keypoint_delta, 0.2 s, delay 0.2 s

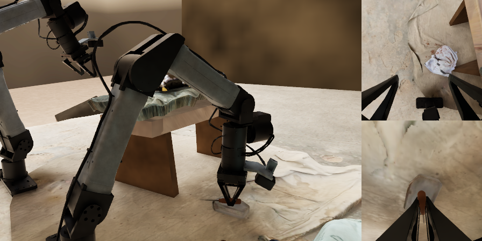R 126 378 694, 0 100 0, -26 0 -97, 13. L -326 98 1074, 37 88 31, 65 0 -76, 98. Camera 415, 0 24 97, 100 0 0

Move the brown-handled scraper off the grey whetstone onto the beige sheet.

R451426469499497502508500528
